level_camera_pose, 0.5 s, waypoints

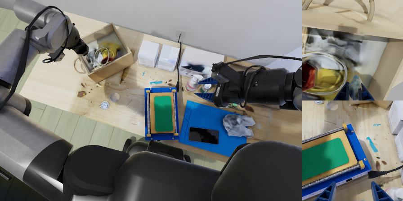R 179 482 153, -61 76 22, 35 0 94, 40. L -320 600 397, -11 96 27, -69 -27 67, 9. Camera 769, 1 98 22, 100 -1 0
R545620288439576522535500594040 L420650349489596527431473567009

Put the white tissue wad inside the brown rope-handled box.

L420671349489596527431473567000
